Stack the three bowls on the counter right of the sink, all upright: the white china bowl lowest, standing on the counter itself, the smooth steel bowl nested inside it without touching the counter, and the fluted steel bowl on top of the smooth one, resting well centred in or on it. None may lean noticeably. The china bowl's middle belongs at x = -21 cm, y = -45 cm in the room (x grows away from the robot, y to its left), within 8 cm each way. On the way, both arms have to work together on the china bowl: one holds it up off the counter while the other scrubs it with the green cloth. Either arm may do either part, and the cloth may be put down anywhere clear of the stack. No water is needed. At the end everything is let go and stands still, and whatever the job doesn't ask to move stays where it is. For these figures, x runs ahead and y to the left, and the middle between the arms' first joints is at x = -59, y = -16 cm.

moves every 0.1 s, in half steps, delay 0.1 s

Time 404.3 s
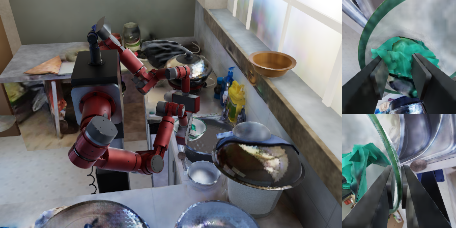C534 R523753564513589543474545415007e483721482 L524747591501598479581487443030e477706648

L497500477
L508500483
L519500482
L521498483
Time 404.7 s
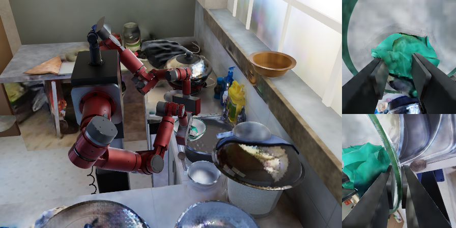C534 R523753564513589543473545415007e483721482 L525748587501598479581487443030e478704644

L516498486
L516498498
L521500507
L527500512
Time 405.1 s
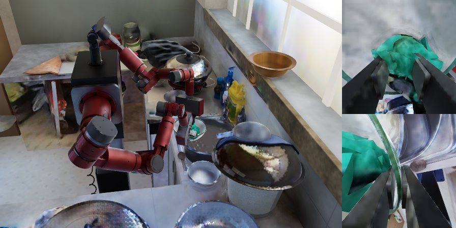C534 R523753563513589543473545415007e483721482 L529747585501598479581487443029e479700642

L521498511
L510498517
L505500525
L504502529
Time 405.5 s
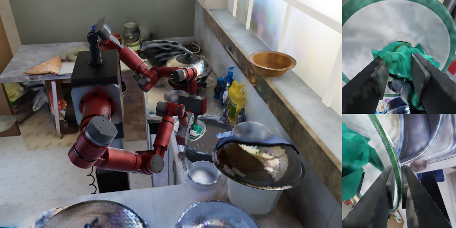C534 R523753564513589543473545415008e483721482 L532747588501598479581487442029e480698643

L503502525
L491502519
L480500515
L477502517
